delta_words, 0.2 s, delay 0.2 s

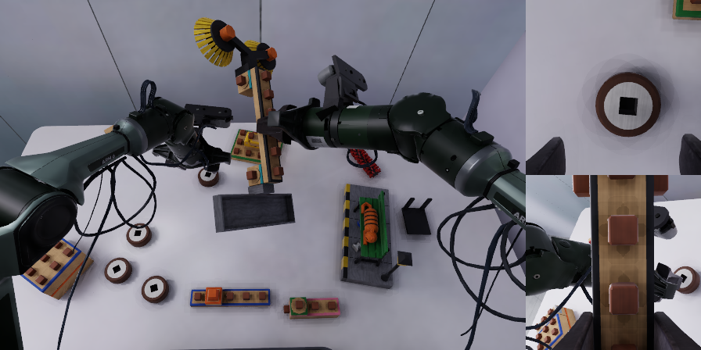R 15 402 359, -75 50 44, 65 65 39, 31. L -145 623 439, 5 97 26, 99 -1 -15, 65. Camera 704, 0 83 55, 100 0 0

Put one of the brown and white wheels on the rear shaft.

R right 0 close 31 L right 6 down 15 away 2 cw 1 tipleft 1 open 1
